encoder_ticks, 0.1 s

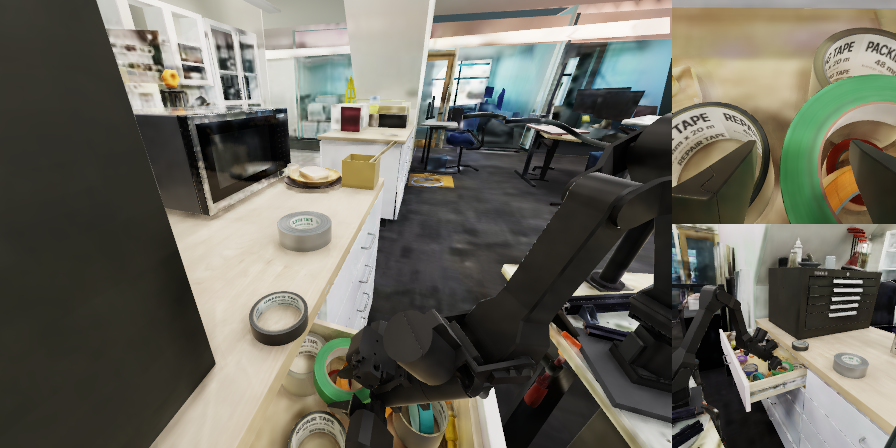R joints 26 124 50 34 20 16, 444 157 -75, 79 2 -61, 2 -100 -1, 47. Camera 381 383 334, 27 -85 -45, -95 -31 1
2349,3461,2615,2438,2270,2232,47

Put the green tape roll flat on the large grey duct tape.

2347,3471,2620,2442,2265,2234,48
